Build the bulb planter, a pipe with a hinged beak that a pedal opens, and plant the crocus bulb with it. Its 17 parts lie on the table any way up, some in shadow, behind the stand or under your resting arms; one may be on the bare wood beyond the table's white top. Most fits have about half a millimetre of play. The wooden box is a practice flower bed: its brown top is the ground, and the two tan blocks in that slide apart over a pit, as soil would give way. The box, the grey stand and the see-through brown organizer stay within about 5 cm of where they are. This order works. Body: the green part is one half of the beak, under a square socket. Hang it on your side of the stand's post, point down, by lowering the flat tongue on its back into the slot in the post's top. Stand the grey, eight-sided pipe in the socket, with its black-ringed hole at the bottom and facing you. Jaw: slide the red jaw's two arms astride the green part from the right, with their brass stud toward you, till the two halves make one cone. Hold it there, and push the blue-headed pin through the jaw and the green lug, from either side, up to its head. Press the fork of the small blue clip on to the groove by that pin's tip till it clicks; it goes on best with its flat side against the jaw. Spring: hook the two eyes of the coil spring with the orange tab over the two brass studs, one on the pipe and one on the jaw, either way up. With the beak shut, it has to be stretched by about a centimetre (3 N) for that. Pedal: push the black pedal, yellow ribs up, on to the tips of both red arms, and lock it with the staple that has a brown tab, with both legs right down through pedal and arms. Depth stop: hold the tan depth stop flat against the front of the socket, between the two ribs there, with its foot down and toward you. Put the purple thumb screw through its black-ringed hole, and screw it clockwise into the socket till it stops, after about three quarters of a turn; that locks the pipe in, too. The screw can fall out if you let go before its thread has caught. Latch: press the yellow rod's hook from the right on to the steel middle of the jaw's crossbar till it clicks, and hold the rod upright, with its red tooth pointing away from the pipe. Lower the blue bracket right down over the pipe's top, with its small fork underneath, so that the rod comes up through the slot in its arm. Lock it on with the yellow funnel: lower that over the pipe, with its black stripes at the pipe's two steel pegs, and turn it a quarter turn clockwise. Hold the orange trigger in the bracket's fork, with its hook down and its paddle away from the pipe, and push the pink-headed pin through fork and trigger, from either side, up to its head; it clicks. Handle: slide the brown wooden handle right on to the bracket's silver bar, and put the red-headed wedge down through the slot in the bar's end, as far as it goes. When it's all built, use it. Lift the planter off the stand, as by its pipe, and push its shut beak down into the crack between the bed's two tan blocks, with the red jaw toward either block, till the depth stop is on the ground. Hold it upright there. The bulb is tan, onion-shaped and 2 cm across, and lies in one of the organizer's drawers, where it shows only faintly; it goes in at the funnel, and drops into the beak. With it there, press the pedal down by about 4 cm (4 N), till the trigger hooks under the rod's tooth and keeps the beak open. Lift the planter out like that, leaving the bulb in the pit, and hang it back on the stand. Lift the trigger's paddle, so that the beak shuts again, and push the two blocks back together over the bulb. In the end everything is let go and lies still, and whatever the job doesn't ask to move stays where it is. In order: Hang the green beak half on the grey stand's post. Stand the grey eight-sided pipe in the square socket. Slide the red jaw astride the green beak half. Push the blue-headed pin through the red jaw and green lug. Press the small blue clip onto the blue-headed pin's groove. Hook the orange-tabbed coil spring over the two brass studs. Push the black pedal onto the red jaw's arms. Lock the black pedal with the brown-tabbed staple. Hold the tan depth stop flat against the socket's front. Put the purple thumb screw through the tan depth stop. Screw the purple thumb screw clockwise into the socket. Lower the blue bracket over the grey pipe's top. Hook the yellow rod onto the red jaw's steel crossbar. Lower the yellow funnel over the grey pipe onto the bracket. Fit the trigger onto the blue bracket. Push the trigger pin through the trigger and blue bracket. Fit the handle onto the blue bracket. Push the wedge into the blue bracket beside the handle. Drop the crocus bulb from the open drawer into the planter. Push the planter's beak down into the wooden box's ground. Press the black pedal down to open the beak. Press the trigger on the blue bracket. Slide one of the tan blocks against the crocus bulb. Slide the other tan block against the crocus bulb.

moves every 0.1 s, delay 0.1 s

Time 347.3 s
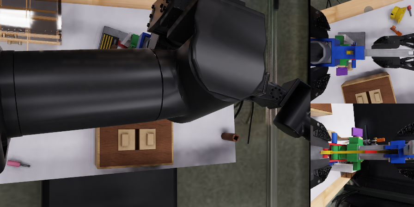C572 R569670277406525524524497597020e679611209 L545640281502600505476505403050e476571241

R500499498
R499499498
hold
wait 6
L500501500500500501516
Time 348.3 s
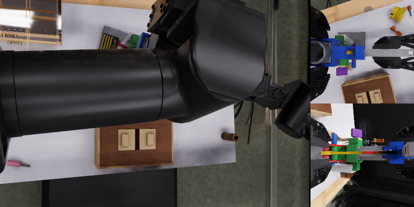C572 R569670276406525524524497597020e680611208 L545640281502600505476505403050e476572241

L500501500500500501516
L500500500500500500514
L501497501501499499508
L501497501
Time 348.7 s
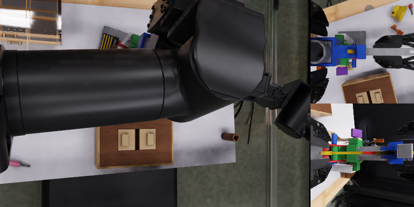C572 R569670276406525524524497597020e680611208 L545641281502600504476505403065e477572242

L501497500
L501497499
L501497500
L500488500
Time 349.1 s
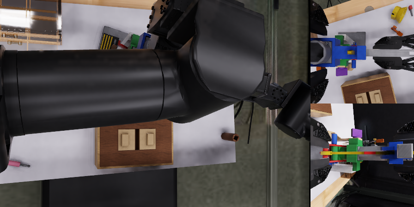C572 R569670276406525524524497597020e680611208 L545641281502600505476505403065e476571241

L500478499500501499500
L500465500
L499458500
L488466505500496498500
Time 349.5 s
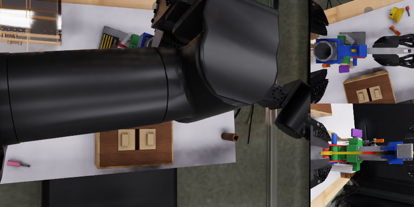C572 R569670276406525524524497597020e680611208 L544630280502600504475504403065e475568239

L477478509499492497500
L468492512498489496500
L466500511498489496500
L466504511498489496500
